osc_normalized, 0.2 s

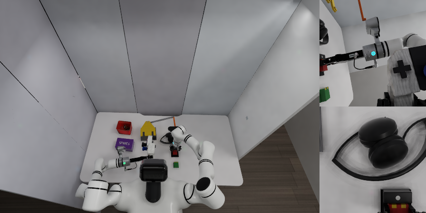R 367 -161 31, -2 0 -100, 1 -100 0, 34. L 253 21 218, 14 -99 5, -23 2 97, 37. Camera -121 -16 1337, 57 -2 -82, -1 -100 1

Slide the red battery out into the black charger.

[-0.005, -0.005, -0.001, -0.004, 0.004, -0.002, -0.01, 0.000, 0.000, 0.000, 0.000, 0.000, 0.000, 1.00]
